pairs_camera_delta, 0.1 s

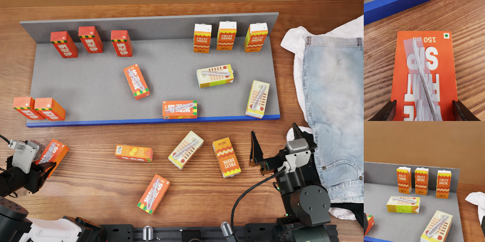R 215 25 726, -20 -92 33, 98 -20 5, 93. L -381 116 879, 39 -28 88, 88 40 -26, 41. Camera 901, -2 -31 -95

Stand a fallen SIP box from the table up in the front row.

R: position x=+0 y=+0 z=+0 rotation rx=+0.1 ry=-0.1 rz=+0.0 | L: position x=-23 y=-19 z=-47 rotation rx=-18.8 ry=-3.7 rz=-0.4 grip=-7
